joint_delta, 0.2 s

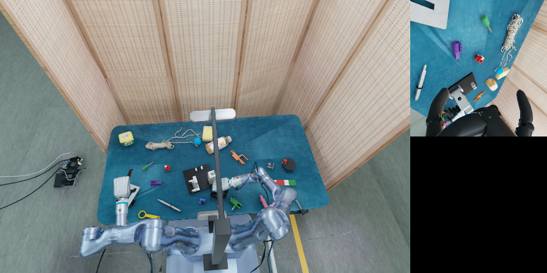R joints 36 -111 67 -49 -58 -63 -87, 264 -54 24, -77 14 -63, 17 98 0, 14, tips -28 100 107, -50 112 131, -52 87 95, -55 85 65, -70 83 53. L joints -2 -72 -6 -93 85 93 12, 331 411 207, 54 -49 -69, 81 8 58, 96, tips 30 78 138, 42 160 139, 38 76 82, 48 74 63, 62 70 51. Camera -181 36 1406, 54 -2 -84, -6 -100 -1

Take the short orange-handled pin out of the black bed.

R506491504520504495485486t500500500i500500500
